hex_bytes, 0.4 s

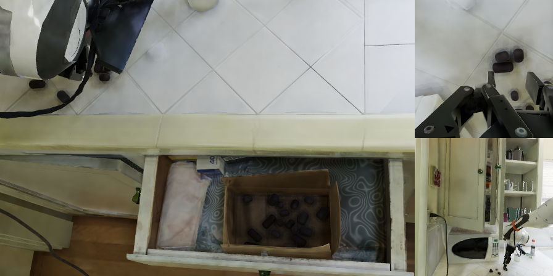R -373 660 378, -29 95 7, -34 -4 -94, 42. Camera 711, -25 92 31, 97 26 0

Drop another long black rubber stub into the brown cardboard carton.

82483987B800800800844
